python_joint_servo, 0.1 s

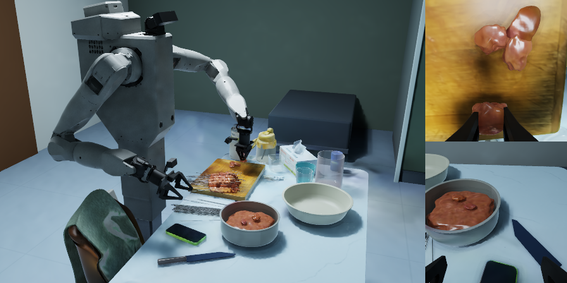R joints 41 -5 -18 129 -10 -20 11, 381 -349 189, 94 -1 -34, -1 -100 2, 89. L joints 54 66 -90 -108 -51 -44 55, 424 297 82, -4 1 -100, 14 99 0, 22. Camera 976 -1648 915, -33 88 -34, 94 35 0
right.servo_j([0.709, -0.082, -0.317, 2.250, -0.181, -0.347, 0.186])
right.gripper.move(0.089)
left.servo_j([0.946, 1.148, -1.571, -1.883, -0.895, -0.776, 0.955])
left.gripper.move(0.022)

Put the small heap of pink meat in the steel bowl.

right.servo_j([0.710, -0.081, -0.314, 2.245, -0.180, -0.341, 0.188])
left.servo_j([0.992, 1.077, -1.536, -1.900, -0.653, -0.655, 1.140])
left.gripper.move(0.017)
